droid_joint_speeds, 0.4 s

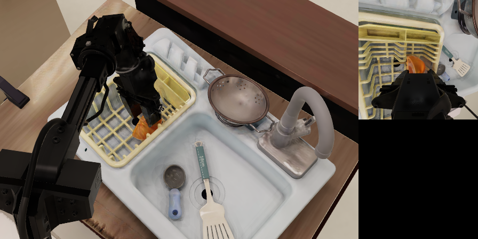R joints 26 22 -6 -14 91 33, 318 106 95, -17 -39 -91, -6 -91 40, 35. Camera 82 -127 746, 36 25 -90, 57 -82 0

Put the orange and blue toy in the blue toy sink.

[0.00, 0.05, 0.01, 0.01, -0.04, 0.02, 1.00]
